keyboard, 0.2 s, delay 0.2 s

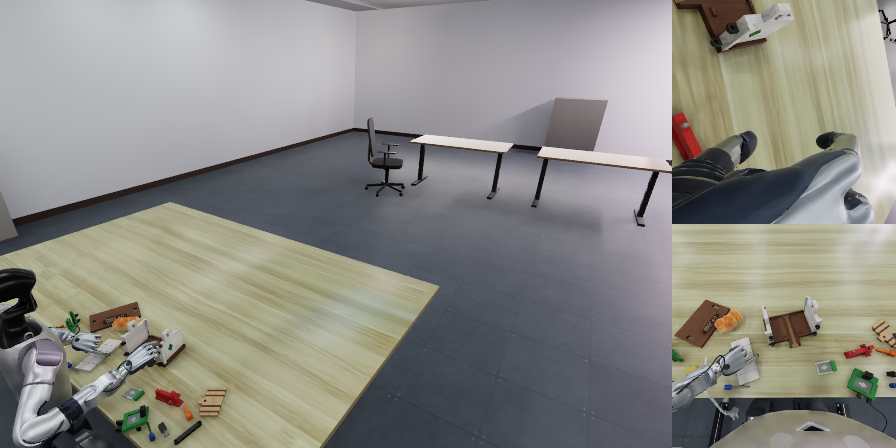R -605 894 935, 16 62 77, 53 -71 46, 42, tips -2 69 136, 0 125 134, -11 81 86, -26 81 86, -39 85 77. L -983 1085 1161, 10 87 48, 98 1 -21, 87, tips -8 46 136, -10 155 126, 12 82 88, 27 82 88, 40 86 79. Camera 1109, 0 41 91, 100 0 0

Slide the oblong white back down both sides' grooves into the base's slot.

R> z4 L> f2 w1 z4
